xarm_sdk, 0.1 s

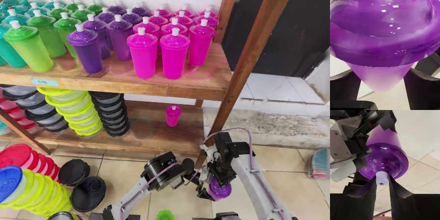R 155 -231 138, -1 -3 -100, 47 -88 3, 21. L 151 -235 12, -46 -89 -2, -89 46 3, 70. Camera -55 33 849, 66 0 -75, 4 -100 3
right.set_servo_cartesian([155.0, -231.0, 137.8, 178.5, 1.1, 27.8])
right.set_gripper_position(205)
left.set_servo_cartesian([151.0, -235.1, 12.4, 117.7, -88.1, -54.9])
left.set_gripper_position(688)

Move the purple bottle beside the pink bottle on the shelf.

right.set_servo_cartesian([154.9, -231.8, 138.1, 177.7, 1.6, 30.9])
right.set_gripper_position(0)
left.set_servo_cartesian([151.7, -233.4, 10.7, 126.1, -88.5, -62.7])
left.set_gripper_position(291)
